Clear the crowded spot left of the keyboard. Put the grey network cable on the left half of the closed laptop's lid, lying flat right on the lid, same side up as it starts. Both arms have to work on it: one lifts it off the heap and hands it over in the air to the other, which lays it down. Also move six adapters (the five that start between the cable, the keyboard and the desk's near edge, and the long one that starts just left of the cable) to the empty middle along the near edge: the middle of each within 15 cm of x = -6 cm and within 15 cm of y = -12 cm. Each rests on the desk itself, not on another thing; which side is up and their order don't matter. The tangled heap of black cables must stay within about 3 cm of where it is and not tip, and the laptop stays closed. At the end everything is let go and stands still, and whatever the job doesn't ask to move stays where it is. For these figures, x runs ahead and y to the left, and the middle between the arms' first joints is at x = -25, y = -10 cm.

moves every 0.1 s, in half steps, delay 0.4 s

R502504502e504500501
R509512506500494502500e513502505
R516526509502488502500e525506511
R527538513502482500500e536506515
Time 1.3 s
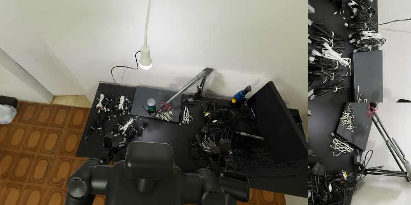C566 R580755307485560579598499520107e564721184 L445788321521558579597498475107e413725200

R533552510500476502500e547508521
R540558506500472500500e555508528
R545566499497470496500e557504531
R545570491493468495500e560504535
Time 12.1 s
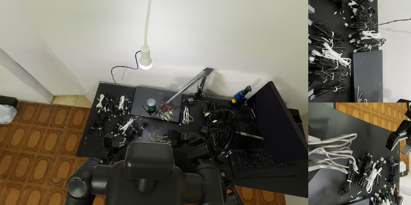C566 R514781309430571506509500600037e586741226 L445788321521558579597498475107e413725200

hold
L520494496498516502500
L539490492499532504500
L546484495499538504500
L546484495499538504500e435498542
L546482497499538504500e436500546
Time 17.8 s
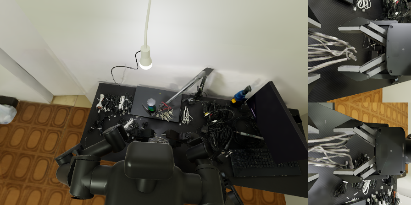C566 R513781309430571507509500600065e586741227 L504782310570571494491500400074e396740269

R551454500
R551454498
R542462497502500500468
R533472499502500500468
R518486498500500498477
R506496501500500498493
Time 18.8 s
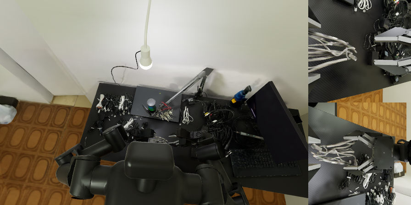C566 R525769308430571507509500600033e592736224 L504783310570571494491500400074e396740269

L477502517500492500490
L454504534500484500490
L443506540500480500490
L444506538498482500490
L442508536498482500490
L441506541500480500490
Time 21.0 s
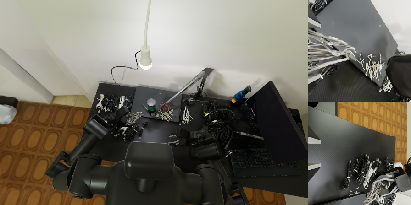C566 R526769308430571506509500600033e592736224 L466790353561571535550500414074e393739261

L528510558500488498490
L534512554
L540512555
L543514550
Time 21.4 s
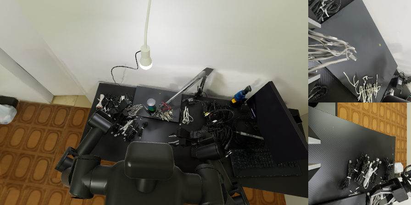C566 R526769308430571506509500600033e592736224 L466793367555571544562500421073e401743269

L548514547
L548514547
L545518540
L544522534
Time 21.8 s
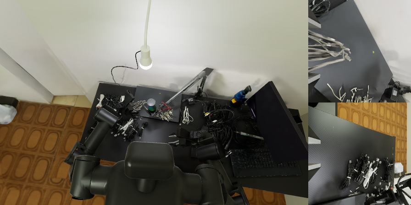C566 R526769308430571506509500600033e592736224 L473795375555571544563499422073e409745276

L536526525
L529526521
L517528511
L509528504
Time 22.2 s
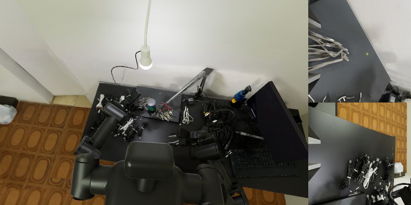C566 R526769308430571506509500600033e592736224 L482800384554571545563500423073e418745284

L504516501500500500535
L504504499500500500536
L506498501502500500530
L506498501500500500512
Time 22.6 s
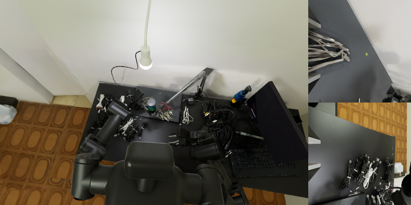C566 R526769308430571506509500600033e592736224 L486806387555571545563500423073e423745288

L506498499e495496505
L506498499e493496506
hold
hold
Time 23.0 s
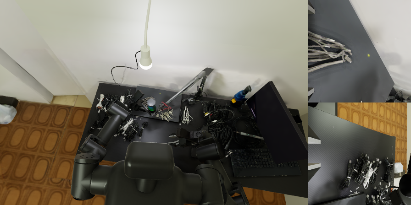C566 R526769308430571506509500600033e592736224 L486807388554571545564501423107e423745288

L492474491
L483450485
L476440480
L477442476
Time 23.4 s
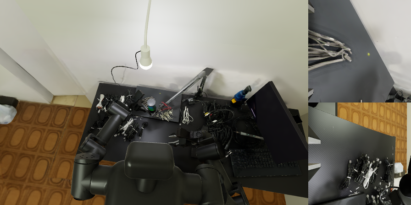C566 R526769308430571506509500600033e592736224 L486807387554571545564500423107e422744288

L462448465
L444454454
L435458450
L437456450
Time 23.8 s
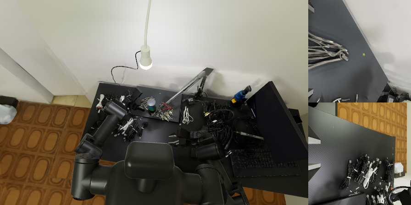C566 R526769308430571506509500600033e592736224 L483797385554571545564500423107e417744286

L436456448
L434456448
L461476467
L487496488
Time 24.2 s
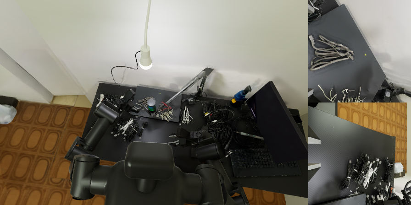C566 R526769308430571506509500600033e592736224 L470785376554571545564500423107e405742278

L503506493
L503506493
L503506493
L503506493
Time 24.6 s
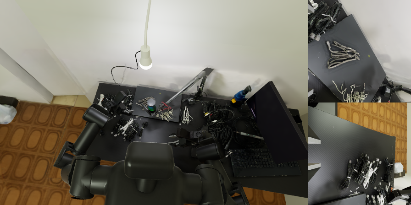C566 R526769308430571506509500600033e592736224 L462779370554571546564501423107e398740272

L501504496
hold
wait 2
R504500507500506502500e497502495
R513506526503520505500e485506485
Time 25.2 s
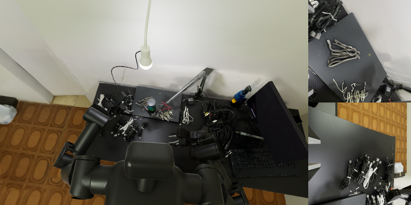C566 R526769308430571506509500600033e591737224 L462779369554571545564500423107e397740272

R530516547504538509500e470510471
R551528561504554511500e457512460
R578540564502568510500e447510450
R608554551500578508500e439506443
R633566530497582505500e437500439
R649578500492580500500e437496439
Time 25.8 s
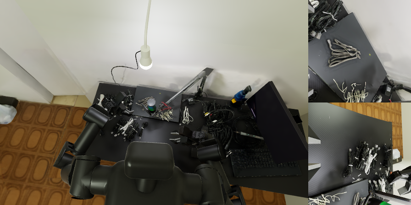C566 R531771317430566526533497594033e586738219 L462779369554571545564500423107e397740272

R650580473489574496500e438492447
R636574456489566494500e446490454
R608560449489550494500e458488464
R565536460491530498500e475492479
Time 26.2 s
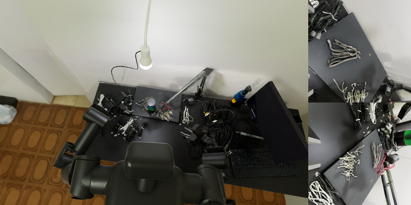C566 R556784325453565560579500562033e574739208 L462779369554571545564500423107e397740272

R527514482496512499500e490496490
R507502494
R504500499
hold
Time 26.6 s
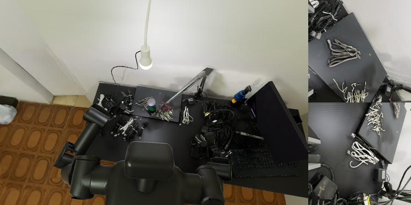C566 R576795318477570568595500532033e566737202 L462779369554571545564500423107e397740272

hold
R503510504
R500522510502498500500
R497526513e531498510
R497528513e539496510
R498522509500496498500
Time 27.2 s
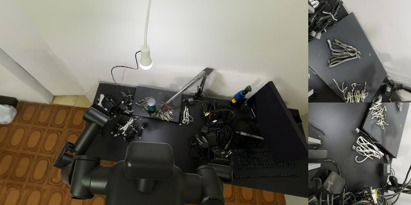C566 R578796316480571568596500529033e566737201 L462779369554571545564500423107e397740272

R494522509
R497524513
R497526513
R498514509500498500467e518498509
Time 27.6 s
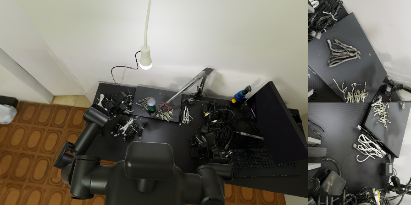C566 R579801319479570568595499530033e570737203 L462779369554571545564500423107e397740272

R496504503500498500467e519494502
R500500500500500500479
R496502499500500502481
R498500500500500500481
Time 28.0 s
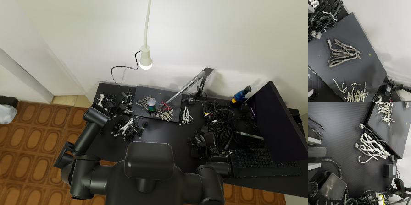C566 R578806321479570568595499531027e571738205 L462779369554571545564500423107e397740272

R498500500500500500481
R498482500
R500462500
R502440502
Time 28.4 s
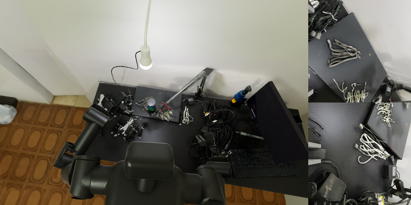C566 R578806321478570568595499531019e573737205 L462779369554571545564500423107e397740272

R502430502
R502414502e522482489
R503402504e525484493
R505436503
R501476504
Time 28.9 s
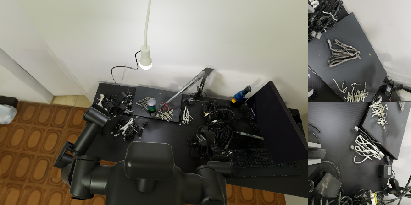C566 R578798321478571567595500531019e574736204 L462779369554571545564500423107e397740272

hold
hold
hold
R492502502e498502502
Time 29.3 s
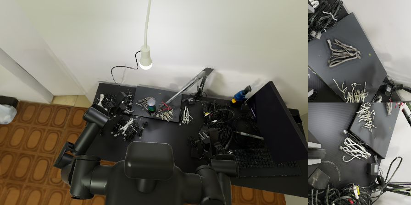C566 R578784321478570568595499531019e576734203 L462779369554571545564500423107e397740272

R469516506e493508506
R433534512498500502490e486514513
R397548513497498505490e479522519
R370552512497496505490e474524522
R346550507497492505490e470526524
R333542501497490505490e468526525
R327530494498490502490e468524525
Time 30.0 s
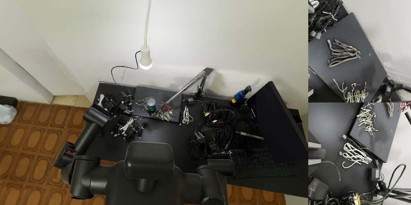C566 R569789322479571567595500530019e575736204 L462779369554571545564500423107e397740272

R332516487502488500490e468522523
R343506481502486500490e471518518
R367498478502488502490e475514517
R400494482504492501490e482510512
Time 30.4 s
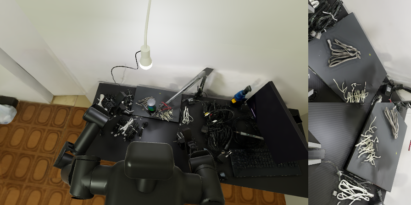C566 R540798323476572565594501534019e569741208 L462779369554571545564500423107e397740272

R438496488e489506506
R473498495e495504505
R494498499
hold
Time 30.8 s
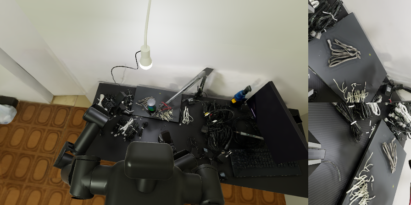C566 R512800320471571564591500541019e564744212 L462779369554571545564500423107e397740272

hold
hold
R498510500500498498490
R498522500
